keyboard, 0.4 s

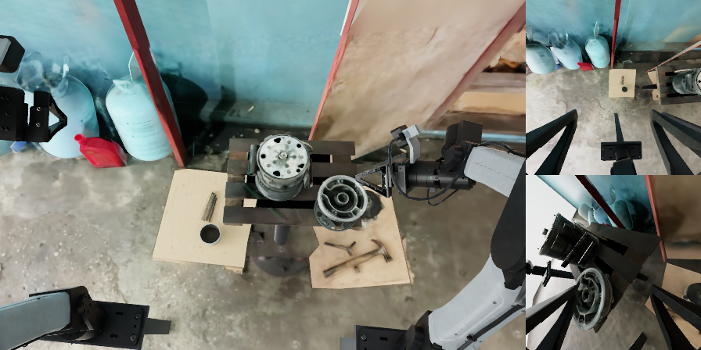R 238 714 327, -79 54 28, 60 61 52, 97. L -353 450 298, 5 88 48, 99 0 -11, 98. Camera 760, 0 91 41, 100 0 0

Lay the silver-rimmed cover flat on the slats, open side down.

R> d12 f9 s15 k11 e9 j7
